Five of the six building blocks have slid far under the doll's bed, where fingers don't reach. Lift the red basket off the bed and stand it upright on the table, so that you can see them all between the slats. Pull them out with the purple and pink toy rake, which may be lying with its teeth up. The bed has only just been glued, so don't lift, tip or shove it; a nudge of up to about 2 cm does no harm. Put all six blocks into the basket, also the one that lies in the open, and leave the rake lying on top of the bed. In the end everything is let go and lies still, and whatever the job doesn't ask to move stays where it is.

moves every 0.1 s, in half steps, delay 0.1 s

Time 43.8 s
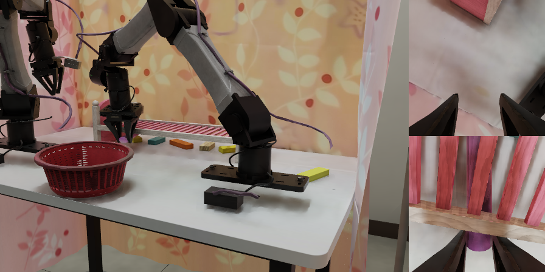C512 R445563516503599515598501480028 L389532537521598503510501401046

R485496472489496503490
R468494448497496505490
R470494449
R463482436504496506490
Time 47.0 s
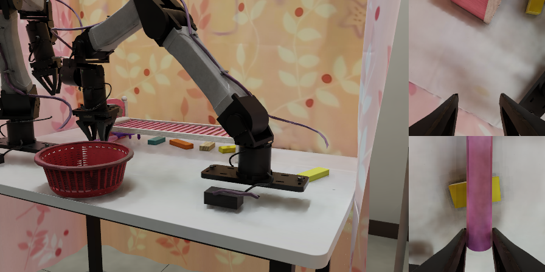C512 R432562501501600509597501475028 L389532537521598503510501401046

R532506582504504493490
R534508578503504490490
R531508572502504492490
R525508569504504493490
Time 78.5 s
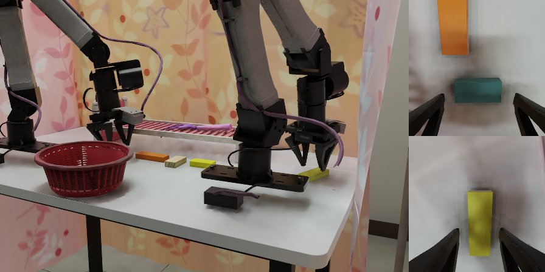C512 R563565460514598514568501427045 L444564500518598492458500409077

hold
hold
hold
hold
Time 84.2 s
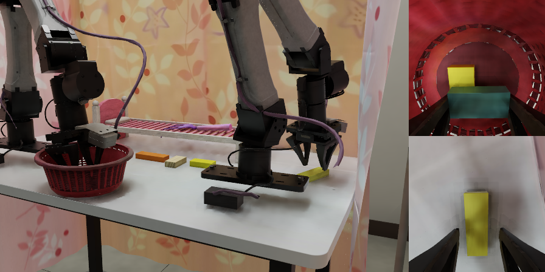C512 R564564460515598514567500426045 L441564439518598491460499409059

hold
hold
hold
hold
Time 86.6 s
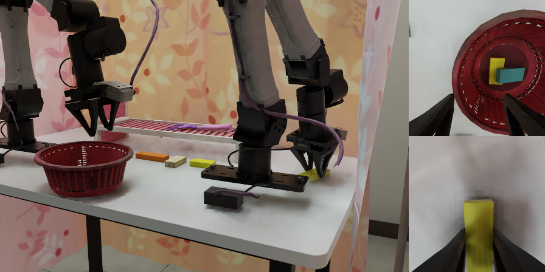C512 R564569461516598515568500426028 L448543456519598495463502407053

R465418502499488502490 L522490545496512498500
R458412503496484503490 L518496539496512500500
R461440493495488506490 L512496524496512500500
R449448490491486509490 L515500528496510500500
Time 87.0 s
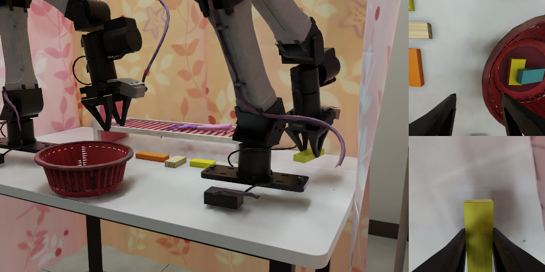C512 R561555463518597519573500432028 L452543464519598495462503408051

R436450490491480509490 L518506531496510500500
R435442496495476506490 L521510538496508500500
R437434497496478503490 L522516540496508500500
R435436496495478504490 L523522539496510500500
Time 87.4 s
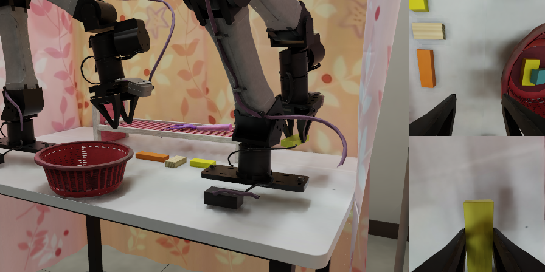C512 R552548464513597520582501442028 L455543471520598495461503408051

R437440495494478504490 L522522536496510500500
R438438493494480504490 L524524537496510500500
R439436491493480501490 L526522538496510500500
R444438491495482502490 L524522537496510500500
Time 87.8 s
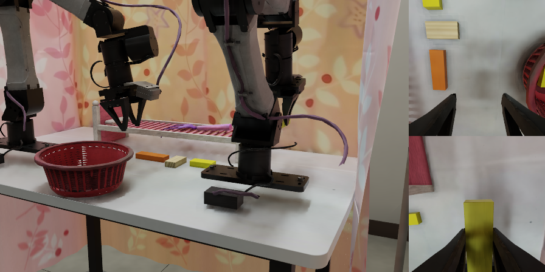C512 R541538467509597521590501457028 L458546479519598495461503408051

R444438491496482500490 L526524540496510500500
R444438491494482499490 L529524544494510499500
R455448491494486499490 L527520534494510499500
R455450491496486500490 L530520533495510497500
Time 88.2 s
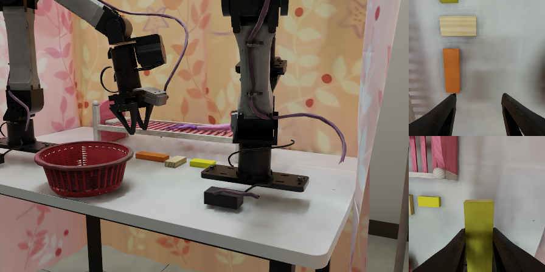C512 R531528468505597524596502472028 L461551487517598495460502408051

R452452489494484499490 L534520531494510495500
R437450491495476497490 L535522529494508495500
R435448491496474498490 L535524529494508495500
R434454489497474496490 L531522518494508495500
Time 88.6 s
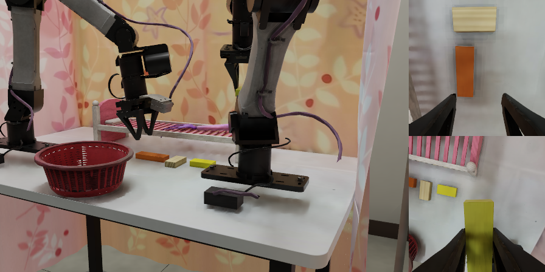C512 R520521468501597523599502487028 L463556493516599495459502409051

R434458484497474496490 L529522513495508493500
R432466483499472497490 L526518506495506493500
R432472483499472497490 L522518505494506495500
R432482483499470497490 L515520501493504496500
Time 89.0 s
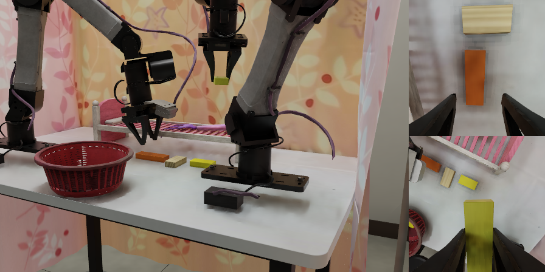C512 R506517466496598520600502508028 L466559496518598495458503409051

R429486484502470496490 L510522498493504496500
R428494483504468497490 L509520496495504497500
R425498484503468499490 L505522496494504499500
R424506486504468500490 L505520496494504499500
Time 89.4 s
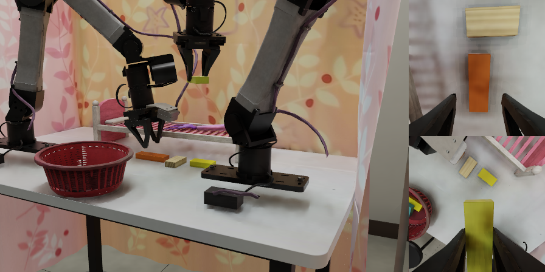C512 R494517461495598516595500530028 L467561496519598495457503410051

R422508489507468504490 L503520495493504501500
R420516489507468504490 L501516494493502501500
R421522487507468504490 L501514494493502501500
R424532486505468503490 L500510496493502501500
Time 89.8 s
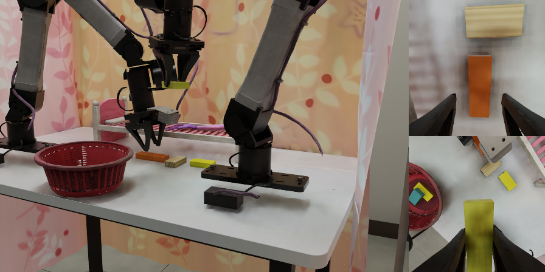C512 R481520458491598515587501549028 L467563496519598495457503410051

R426538482505468503490 L500510496493502501500
R429542482505468503490 L498508495493502501500
R425542480505466503490 L498508495493502501500
R424544481505464503490 L498508495495502502500
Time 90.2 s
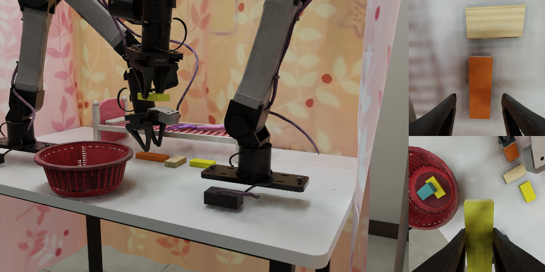C512 R470527453488598514578500563028 L467563496519598493457502410051

R422544481504462505490 L500504496
R423544479504462505490 L500502496
R422542476503462504490
R422544473503460504490
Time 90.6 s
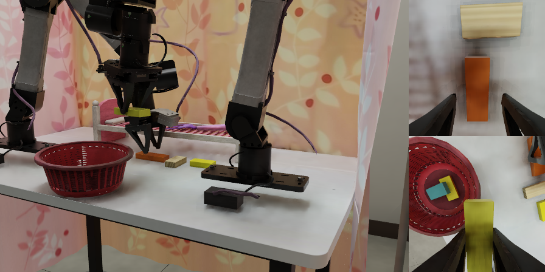C512 R459535449486598513565500576028 L467564496518598491456500410050

R420544472502460505490
R423546474502462505490
R426550478501464507490
R438560482501472507490
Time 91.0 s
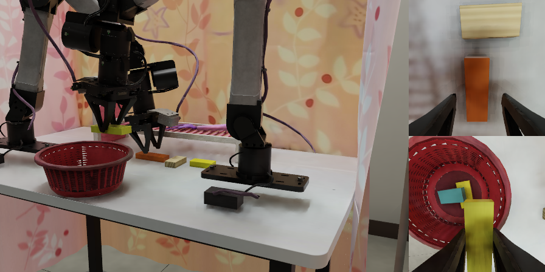C512 R449544445485598510550499586028 L467564496518598491456500410050

R450566488501478507490
R469552491502484505490
R480550494500488504490
R483544498500492504490
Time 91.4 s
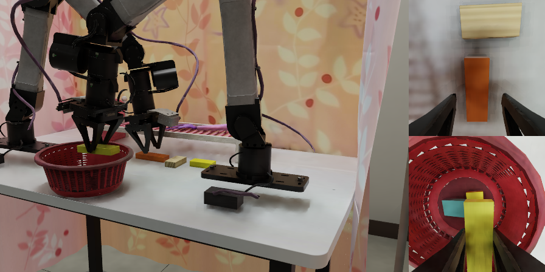C512 R445553444483598509544500590028 L467564496518598491456500410050

R487546498500494504490
R492542498
R492534498
R492528498
